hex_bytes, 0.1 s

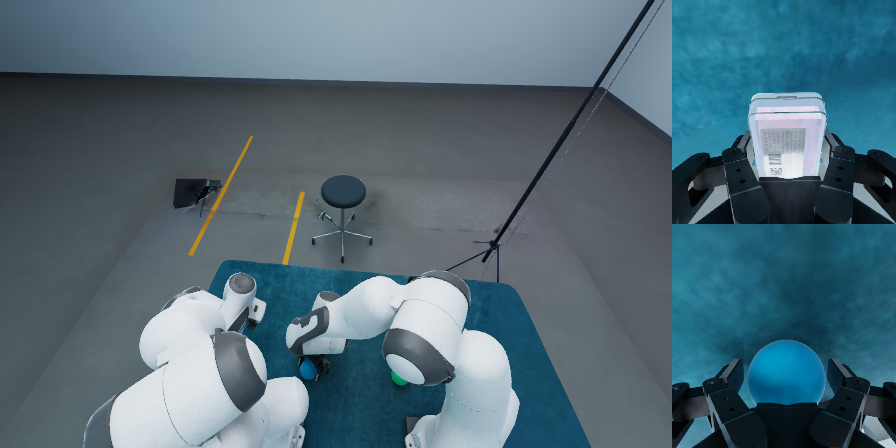R -90 1094 289, -23 88 -41, 78 -8 -63, 74. L -363 985 410, -34 94 5, -14 0 -99, 54. Camera 1121, 0 74 67, 100 0 0

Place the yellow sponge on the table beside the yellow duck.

8357F3751806814841000800800800800800800D4E
